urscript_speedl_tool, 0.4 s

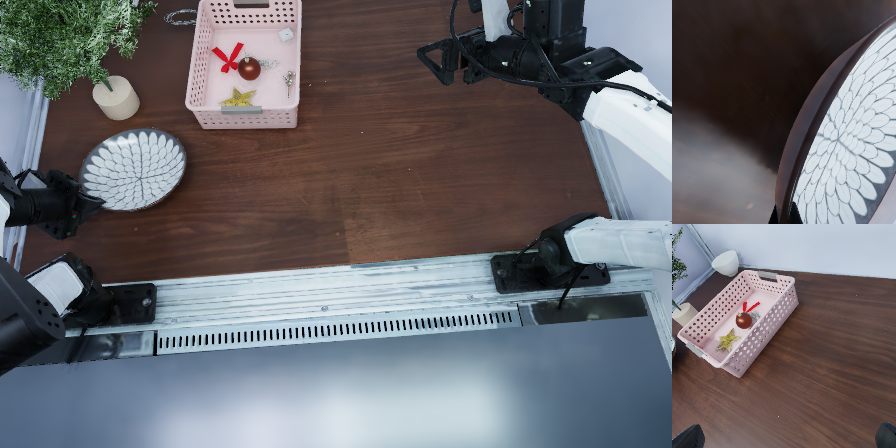R 166 602 560, -66 46 60, 75 31 59, 94. L -439 784 377, 34 82 45, 41 -56 72, 2. Camera 843, -1 92 39, 100 1 0

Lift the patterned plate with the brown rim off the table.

speedl(in_tool([0.000, 0.000, 0.000, 0.00, 0.00, 0.00]), a=5) # right
rq_move(1) # right
speedl(in_tool([-0.001, -0.003, 0.002, 0.00, 0.01, 0.00]), a=5) # left
rq_move(255) # left
